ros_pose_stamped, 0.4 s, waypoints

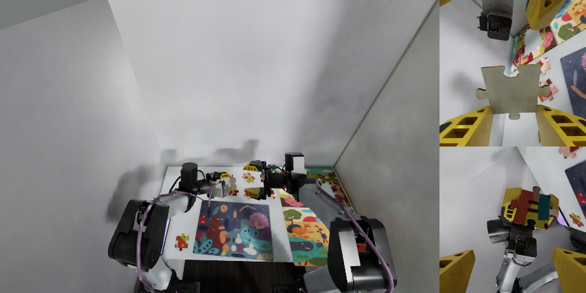R 329 -48 217, 19 96 -22, -53 -9 -84, 80. L 359 22 152, 36 -90 -26, -70 -8 -71, 44. Camera -97 28 821, 71 4 -71, 3 -100 -3
right_pose: {position: {x: 0.3294, y: -0.0478, z: 0.2172}, orientation: {x: -0.730, y: 0.277, z: 0.103, w: 0.617}}
right_gripper: {position: 0.0804}
left_pose: {position: {x: 0.3592, y: 0.0221, z: 0.1516}, orientation: {x: 0.425, y: -0.669, z: 0.599, w: 0.113}}
left_gripper: {position: 0.0435}

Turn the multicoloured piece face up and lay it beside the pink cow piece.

right_pose: {position: {x: 0.3307, y: -0.0467, z: 0.2194}, orientation: {x: -0.731, y: 0.267, z: 0.100, w: 0.620}}
right_gripper: {position: 0.0805}
left_pose: {position: {x: 0.3674, y: 0.0144, z: 0.1936}, orientation: {x: 0.300, y: -0.675, z: 0.670, w: 0.071}}
left_gripper: {position: 0.0325}
